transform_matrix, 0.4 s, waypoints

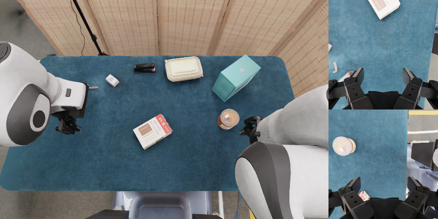R 330 -244 311, 0 0 -100, -100 -1 0, 85. L 415 282 279, 3 -1 -100, -100 -4 -3, 70. Camera 227 -6 843, 38 1 -93, 5 -100 0
right matrix: 0.013 -1.000 0.000 0.330 -1.000 -0.013 0.002 -0.244 -0.002 0.000 -1.000 0.311; gripper: 0.085
left matrix: 0.037 -0.999 0.032 0.415 -0.999 -0.037 -0.013 0.282 0.014 -0.032 -0.999 0.279; gripper: 0.070

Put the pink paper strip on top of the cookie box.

left matrix: 0.061 -0.998 -0.005 0.568 -0.998 -0.061 0.007 0.344 -0.007 0.004 -1.000 0.187; gripper: 0.055
